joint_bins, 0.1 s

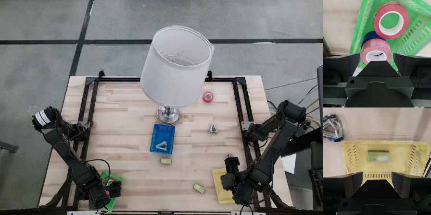R joints 59 91 58 -53 8 51, -233 -292 83, -1 18 -98, -99 -14 -2, 49. L joints -55 97 56 -33 10 28, -299 289 56, -32 -3 -95, 9 -100 -1, 69. Camera -311 9 1052, 42 1 -91, 1 -100 -1

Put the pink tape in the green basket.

128 128 128 128 128 128 155 128 127 129 126 128 128 246
